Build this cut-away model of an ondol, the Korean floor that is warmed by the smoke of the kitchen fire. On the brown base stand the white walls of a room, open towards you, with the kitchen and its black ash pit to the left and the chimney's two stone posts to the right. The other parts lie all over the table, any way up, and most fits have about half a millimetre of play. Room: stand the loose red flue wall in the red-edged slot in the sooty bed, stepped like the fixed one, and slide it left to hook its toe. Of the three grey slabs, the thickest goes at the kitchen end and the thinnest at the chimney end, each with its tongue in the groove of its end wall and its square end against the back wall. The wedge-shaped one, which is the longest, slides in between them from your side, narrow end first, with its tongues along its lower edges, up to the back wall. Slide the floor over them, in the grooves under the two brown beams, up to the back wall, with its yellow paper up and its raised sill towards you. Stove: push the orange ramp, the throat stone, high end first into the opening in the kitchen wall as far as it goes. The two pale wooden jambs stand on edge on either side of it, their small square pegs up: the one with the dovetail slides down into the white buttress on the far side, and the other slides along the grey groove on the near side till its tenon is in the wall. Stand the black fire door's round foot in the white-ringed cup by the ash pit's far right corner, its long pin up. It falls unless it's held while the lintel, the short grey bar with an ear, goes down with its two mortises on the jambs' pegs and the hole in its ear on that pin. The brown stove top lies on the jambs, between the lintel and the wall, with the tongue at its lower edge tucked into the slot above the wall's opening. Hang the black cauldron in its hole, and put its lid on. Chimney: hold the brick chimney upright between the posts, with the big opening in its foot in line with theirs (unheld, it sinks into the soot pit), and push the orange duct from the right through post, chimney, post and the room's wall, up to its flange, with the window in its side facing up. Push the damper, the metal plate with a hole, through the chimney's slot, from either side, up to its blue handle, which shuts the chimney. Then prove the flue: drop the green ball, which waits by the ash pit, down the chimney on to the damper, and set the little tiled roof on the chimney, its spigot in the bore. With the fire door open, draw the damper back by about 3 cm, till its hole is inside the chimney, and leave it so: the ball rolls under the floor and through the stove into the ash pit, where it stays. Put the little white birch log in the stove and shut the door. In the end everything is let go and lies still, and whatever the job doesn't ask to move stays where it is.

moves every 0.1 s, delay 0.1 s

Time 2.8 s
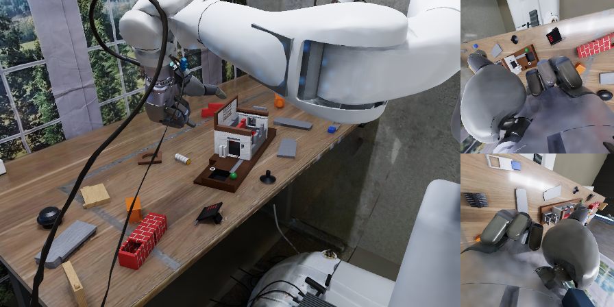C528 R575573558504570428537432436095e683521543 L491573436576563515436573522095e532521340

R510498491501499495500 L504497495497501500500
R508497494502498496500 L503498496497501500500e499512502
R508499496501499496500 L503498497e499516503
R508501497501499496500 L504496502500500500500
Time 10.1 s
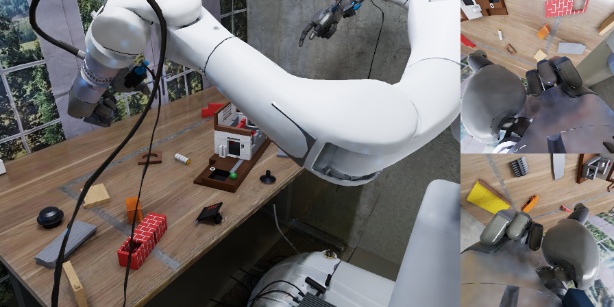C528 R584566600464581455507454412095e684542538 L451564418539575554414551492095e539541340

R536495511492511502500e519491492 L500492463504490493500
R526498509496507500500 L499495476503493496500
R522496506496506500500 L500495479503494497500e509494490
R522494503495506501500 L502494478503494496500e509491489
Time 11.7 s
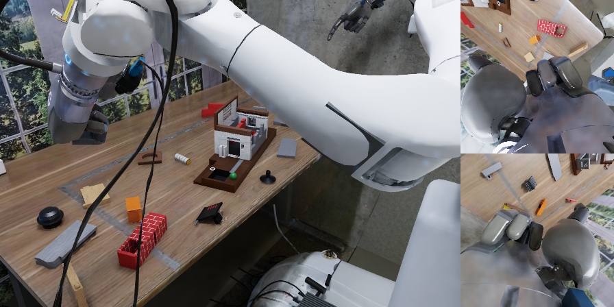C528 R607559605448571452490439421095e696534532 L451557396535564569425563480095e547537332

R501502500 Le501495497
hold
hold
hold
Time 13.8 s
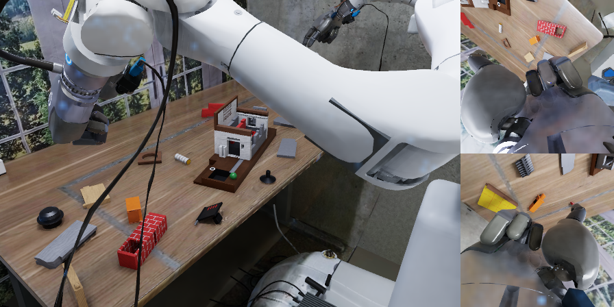C528 R578573599465588466499464407085e687533539 L452558396535564569425563480095e548536331

R476508493506496497489
R470510494508496497489e480503511
R465513489508494496500e476506512
R474508490504495498500
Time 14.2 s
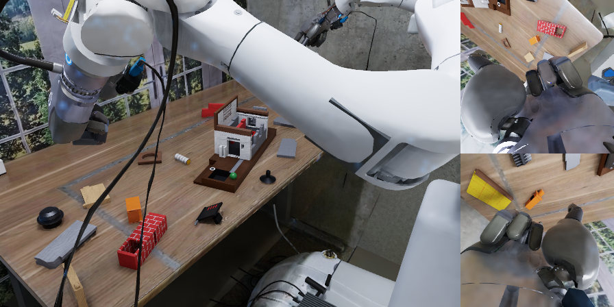C528 R568578597472592473503473404074e680532543 L452558396535564569425563480095e548536331

R475506492505496498488
R470508496508496498488
R464511491508494497500
R475507492505496498500e478512505
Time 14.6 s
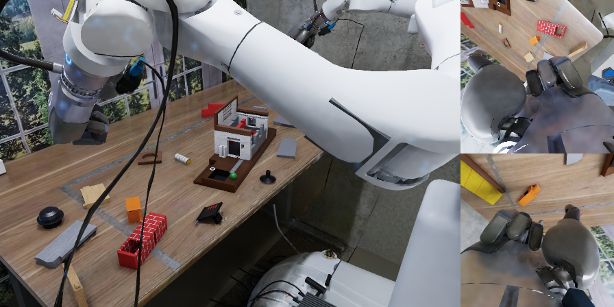C528 R557582595477595480508482402062e672534546 L452558396535564569425563480095e548536331

R474507492504496498489e477514504
R469511492505496498489
R464514489506495497500
R476509491504497498500
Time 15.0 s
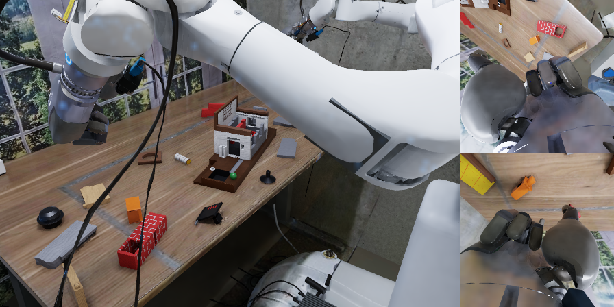C528 R546586593481597487513490401051e662539548 L452558396535564569425563480095e548536331

R476509492503497498489
R471510495505497498489
R465513490506495498500
R476509492503497498500
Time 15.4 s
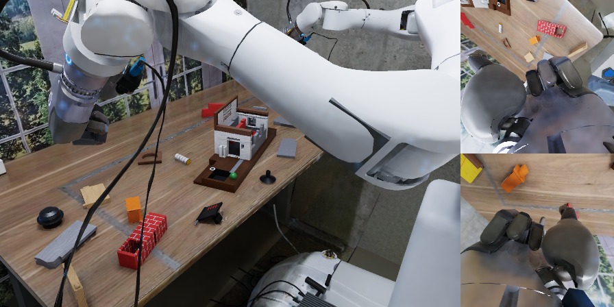C528 R535591590485599493518496402040e652542549 L452558396535564569425563480095e548536331

R477509493503497498490
R471510496505497498490
R465514491505497498500
R476509493503498499500
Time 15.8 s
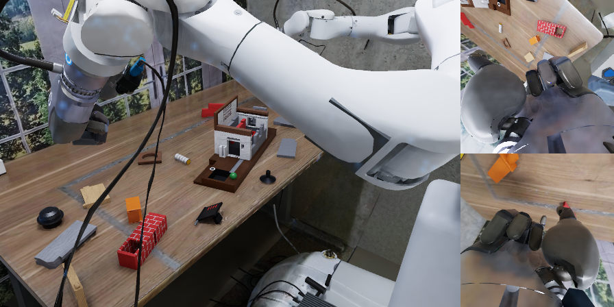C528 R525596588488599498521501402030e642545548 L452558396535564569425563480095e548536331

R477509494
R472511497
R465515492
R477509496
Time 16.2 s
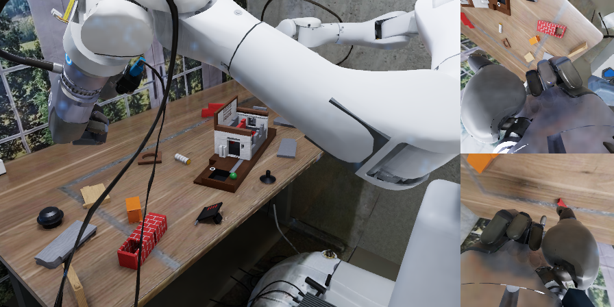C528 R514601585488599499522501402030e632548545 L452558396535564569425563480095e548536331

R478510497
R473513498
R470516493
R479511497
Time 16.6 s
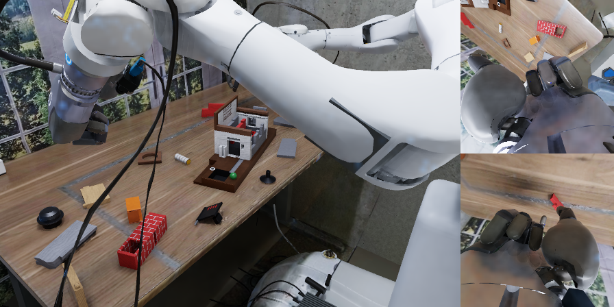C528 R505607583488599499522501403030e622550541 L452558396535564569425563480095e548536331

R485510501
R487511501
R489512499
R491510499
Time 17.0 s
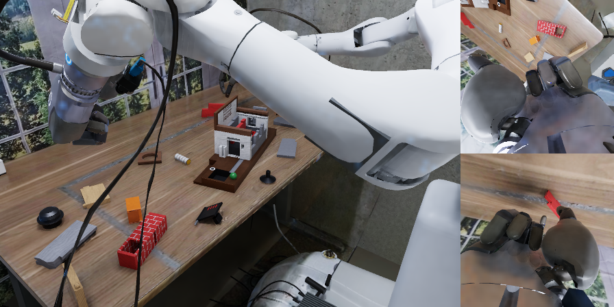C528 R500612583489599499522502403030e616551537 L452558396535564569425563480095e548536331

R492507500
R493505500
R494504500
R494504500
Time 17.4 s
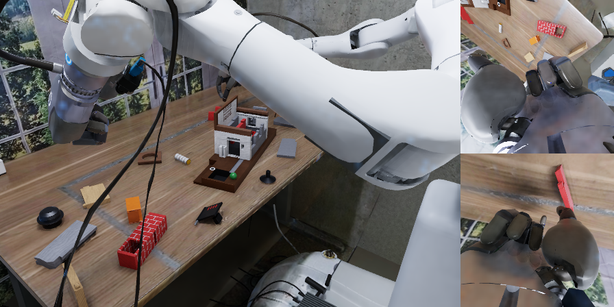C528 R498615583489599499522502402030e613551535 L452558396535564569425563480095e548536331

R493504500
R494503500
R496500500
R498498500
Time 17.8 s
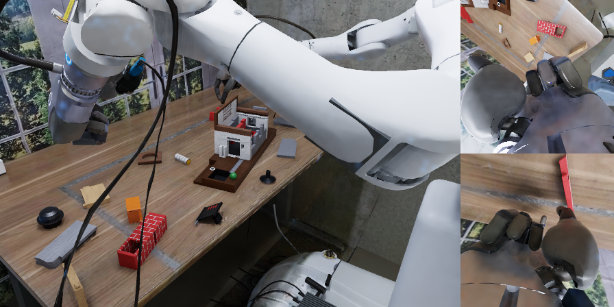C528 R496617583489599499522502402030e611552533 L452558396535564569425563480095e548536331

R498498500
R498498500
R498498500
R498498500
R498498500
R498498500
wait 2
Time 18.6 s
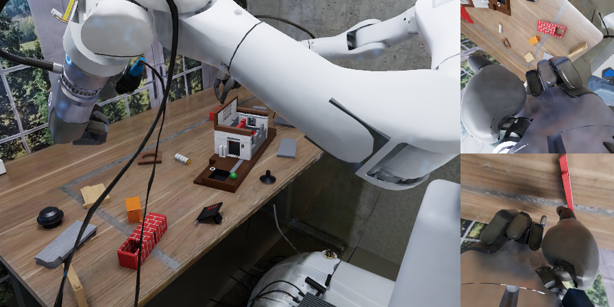C528 R496617583488599499522502402030e611553533 L452558396535564569425563480095e548536331

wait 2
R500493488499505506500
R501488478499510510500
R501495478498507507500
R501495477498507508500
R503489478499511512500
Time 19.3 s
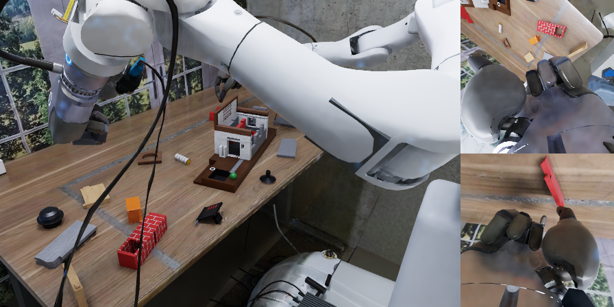C528 R495612577476597501510503401030e612557529 L452558396535564569425563480095e548536331

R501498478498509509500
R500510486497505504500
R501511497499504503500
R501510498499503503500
